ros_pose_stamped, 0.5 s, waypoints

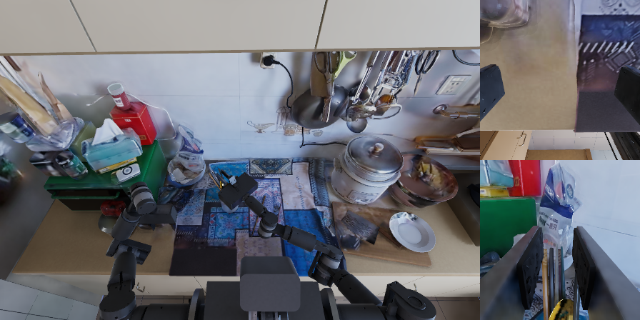R 555 149 236, 73 69 -1, 69 -73 -1, 21. L 367 406 98, -3 -2 -100, -1 -100 2, 86. Camera -48 46 1062, 64 2 -77, 1 -100 -2
right_pose: {position: {x: 0.5548, y: 0.1491, z: 0.2358}, orientation: {x: -0.660, y: -0.260, z: -0.655, w: 0.262}}
right_gripper: {position: 0.0208}
left_pose: {position: {x: 0.3666, y: 0.4062, z: 0.0980}, orientation: {x: 1.000, y: -0.004, z: -0.014, w: 0.008}}
left_gripper: {position: 0.0860}

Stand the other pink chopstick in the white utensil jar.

right_pose: {position: {x: 0.5461, y: 0.1407, z: 0.2393}, orientation: {x: -0.669, y: -0.261, z: -0.648, w: 0.254}}
right_gripper: {position: 0.0212}
